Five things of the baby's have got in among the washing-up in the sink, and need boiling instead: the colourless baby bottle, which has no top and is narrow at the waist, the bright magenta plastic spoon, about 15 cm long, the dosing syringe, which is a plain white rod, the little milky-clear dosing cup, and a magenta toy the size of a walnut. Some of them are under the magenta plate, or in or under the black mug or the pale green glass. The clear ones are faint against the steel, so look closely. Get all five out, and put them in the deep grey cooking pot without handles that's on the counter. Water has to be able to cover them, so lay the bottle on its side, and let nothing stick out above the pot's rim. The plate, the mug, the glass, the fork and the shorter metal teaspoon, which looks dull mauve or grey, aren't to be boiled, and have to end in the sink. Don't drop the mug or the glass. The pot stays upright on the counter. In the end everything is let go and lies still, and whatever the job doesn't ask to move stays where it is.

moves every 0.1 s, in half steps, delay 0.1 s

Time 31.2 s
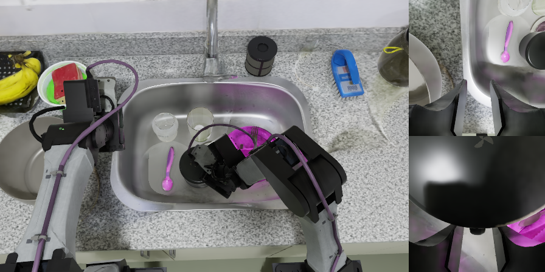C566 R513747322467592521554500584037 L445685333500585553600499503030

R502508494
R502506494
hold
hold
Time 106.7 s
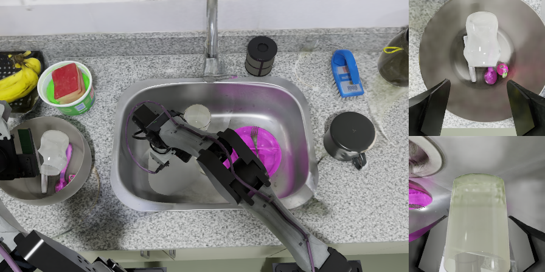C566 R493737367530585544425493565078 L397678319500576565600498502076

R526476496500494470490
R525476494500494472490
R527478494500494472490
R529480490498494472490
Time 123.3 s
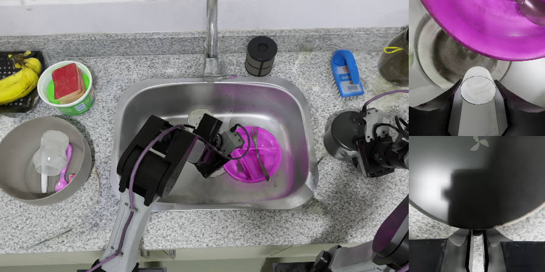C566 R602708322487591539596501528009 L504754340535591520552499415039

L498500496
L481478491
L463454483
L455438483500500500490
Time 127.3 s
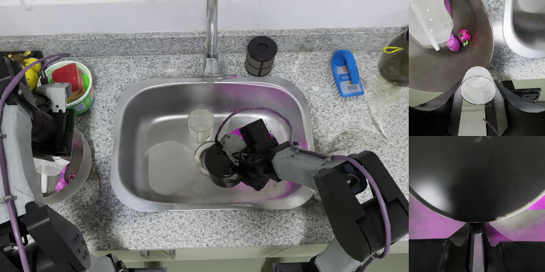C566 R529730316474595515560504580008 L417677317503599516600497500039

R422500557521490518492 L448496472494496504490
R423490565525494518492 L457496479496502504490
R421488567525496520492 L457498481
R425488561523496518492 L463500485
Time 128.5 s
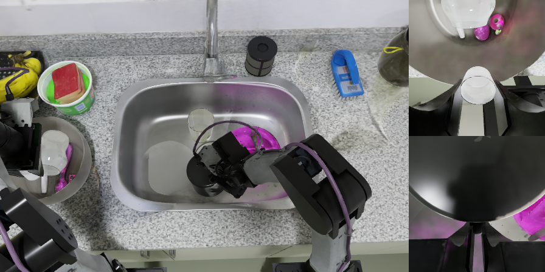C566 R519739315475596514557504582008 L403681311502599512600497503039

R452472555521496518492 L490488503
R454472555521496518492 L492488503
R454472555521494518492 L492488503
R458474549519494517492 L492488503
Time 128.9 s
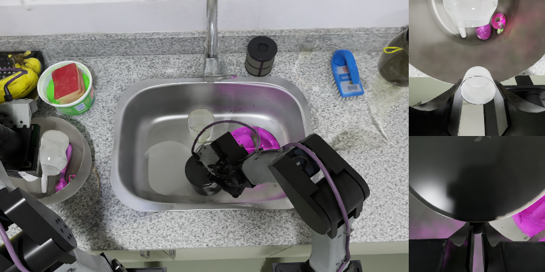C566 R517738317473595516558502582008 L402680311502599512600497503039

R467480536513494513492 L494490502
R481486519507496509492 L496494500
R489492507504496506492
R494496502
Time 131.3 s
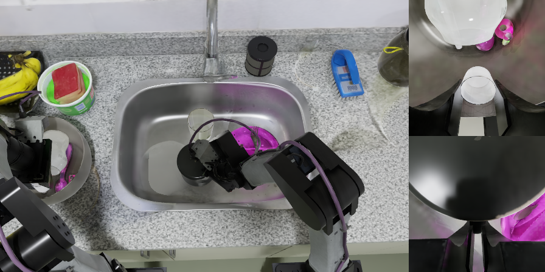C566 R512740322463590525555500583008 L402697309504599510600496503039

R504538494 L487548513508500507490
R506538494 L489544513506500504490
R506536494496500500492 L489540513506500504490
R507534492 L491536511506500504490
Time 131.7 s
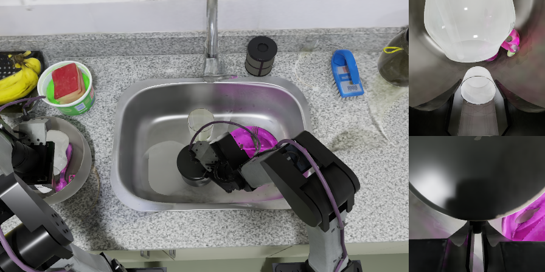C566 R511742323462589526555500583008 L402703310503599511600497503039

R509534491 L491534509506500504490
R511534491 L493532508506500504490
R511536491 L493532508
R513536491 L493528508
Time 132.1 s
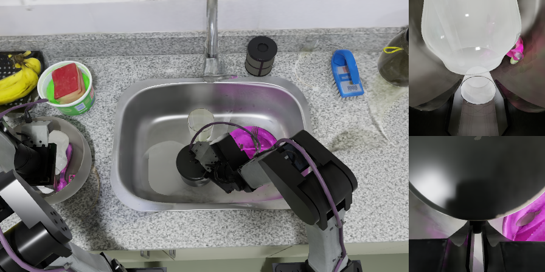C566 R511743323461588526555500584008 L402705310502599512600497503039

R513532491 L493524508
R513530491 L493518508
R511528491 L496516506
R511528491 L496516504
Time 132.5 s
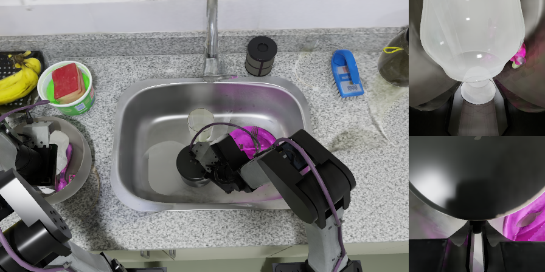C566 R511744323461588526555500584008 L401706310502599512600498503039

R511524491 L496514504
R509514493 L498512504
R507510492 L498506504
R509510491 L498502504
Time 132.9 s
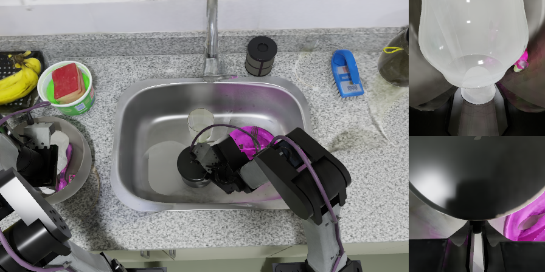C566 R511745323461588526555500584008 L401708311501599513600499503039

R509510489
R509510489
R509508489
R509508489
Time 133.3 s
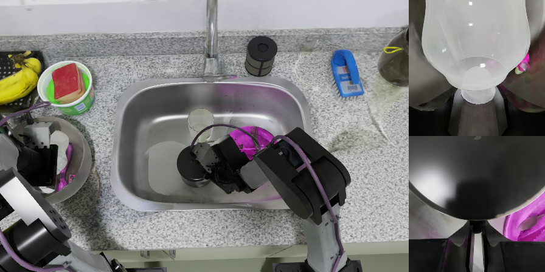C566 R511745323461588526555500584008 L401708311501599514600499503039

R509508489
R509508489
R509508489
R509508491
R509508491496502498534 L502500498498500500517
R507508488496500498534 L502500498498500500517
R507504490498500498526 L502500498498500500515
R500496498
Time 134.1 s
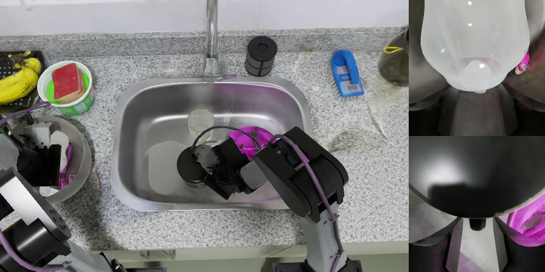C566 R513748321462590523555501584041 L401708311501599513600499503054

R496492506
R496490506
R496492506
R496492506 L500470498
R496492506 L500440498
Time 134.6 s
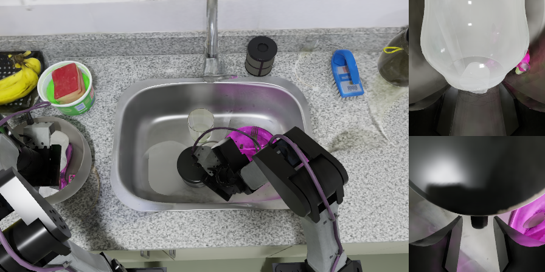C566 R513748321462590523555501584041 L401708311501599513600499503054

R496492506 L500430500
R496492506 L500410498
R497492508 L505400488
R497492508 L507392484
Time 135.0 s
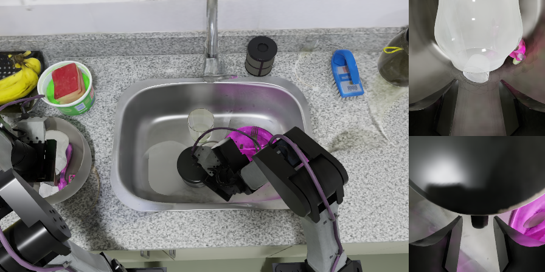C566 R513748321462590523555501584041 L400700312502599512600498503054

R504456504 L507372480
R508422499 L508360474
R515402493 L510392473
R523406488 L512430471
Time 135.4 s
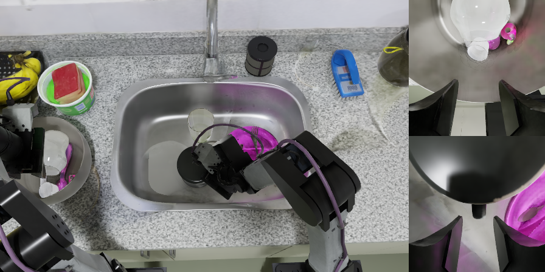C566 R512736322459587527555499584041 L399683312499599514600500503054

R532430476492500493500 L516466471
R548446467487500491500 L512476479
R557448464487498491500 L505476486
R556446468489498491500 L503476490
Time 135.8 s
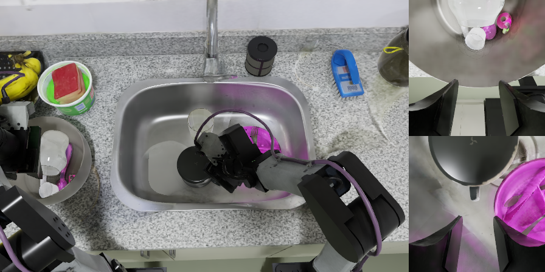C566 R516723322460587529557499582041 L401682310502599511600498503054

R558444470488500493500 L501476492
R558450470486502493500 L498480498
R558454474486504493500 L498486502
R539468481488502495500 L498496502
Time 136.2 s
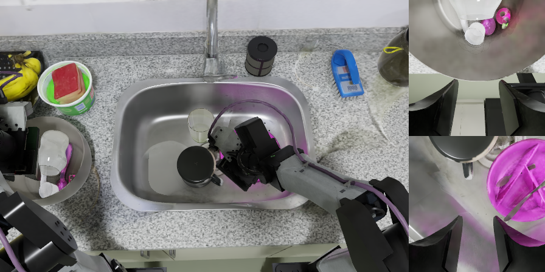C566 R525713319463588529560499580041 L401679309501599513600499503054

R531470488490500495500
R525470494494500498500
R524464502496500500500
R520462505498500500500
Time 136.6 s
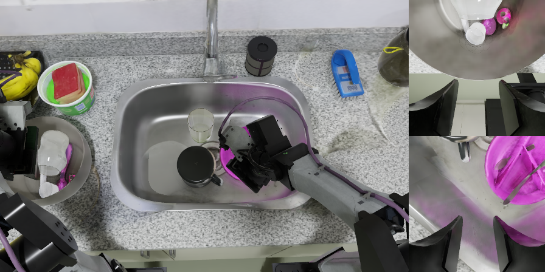C566 R530710317466590527563500578041 L401679309501599513600499503054

R514466507
R510472505498498500500
R510476503
R510476505500500502500
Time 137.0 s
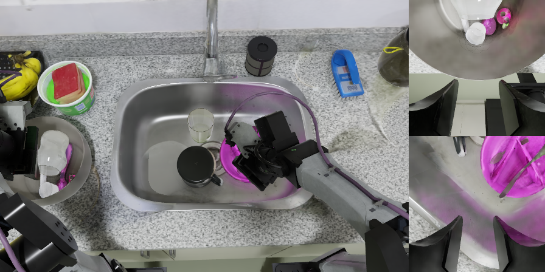C566 R533706317467591527564500577041 L401679309501599513600499503054

R510474507
R505474508
R501478508
R497482508
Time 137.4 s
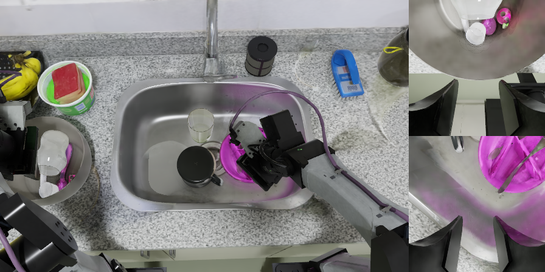C566 R535705317468591527565500576041 L401679309501599513600499503054

R495484510
R495484510
R495484512
R493484512
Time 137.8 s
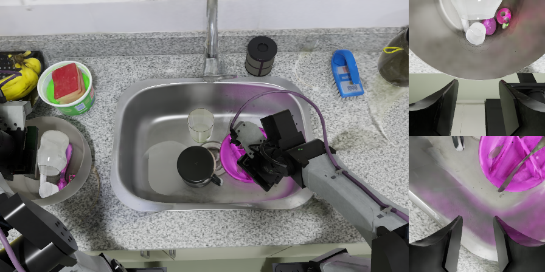C566 R535705317467591527565501576041 L401679309501599513600499503054

R495488510
R496494504
hold
hold
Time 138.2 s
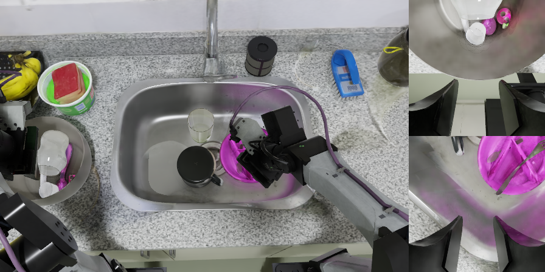C566 R534703318466590527564501577041 L401679309501599513600499503054

hold
hold
hold
hold
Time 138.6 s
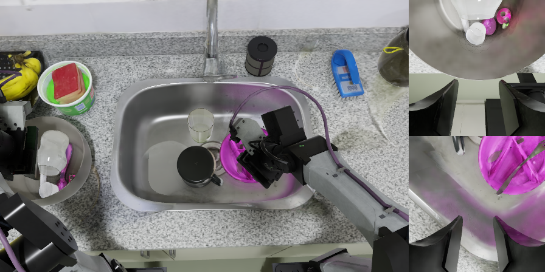C566 R534703318466590527563501577041 L401679309501599513600499503054

hold
hold
hold
hold
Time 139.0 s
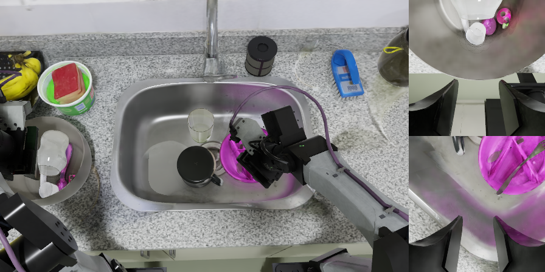C566 R534703318466590527563501577041 L401679309501599513600499503054

hold
hold
hold
hold
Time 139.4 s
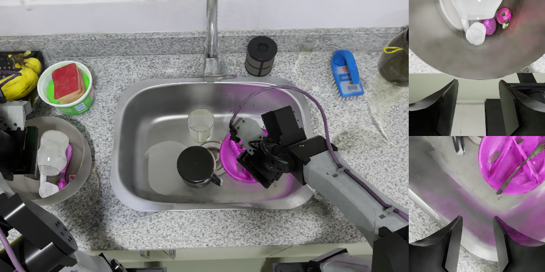C566 R534703318466590527563501577041 L401679309501599513600499503054

done
